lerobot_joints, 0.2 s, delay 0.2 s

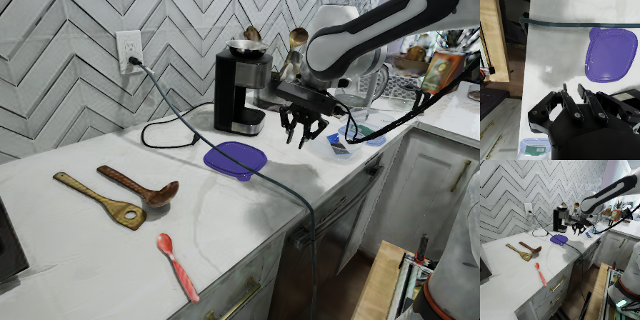R joints 6 -17 -30 -140 -7 131 65, 437 -193 81, 10 1 -99, 99 8 10, 33. Camera 157 518 471, 46 -71 -53, -81 -58 7
{"j1.pos": 6.0, "j2.pos": -16.7, "j3.pos": -30.4, "j4.pos": -139.8, "j5.pos": -6.5, "j6.pos": 131.2, "j7.pos": 64.8, "grip.pos": 37}

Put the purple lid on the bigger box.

{"j1.pos": 11.3, "j2.pos": -3.7, "j3.pos": -25.2, "j4.pos": -129.7, "j5.pos": -1.5, "j6.pos": 127.2, "j7.pos": 70.1, "grip.pos": 36}
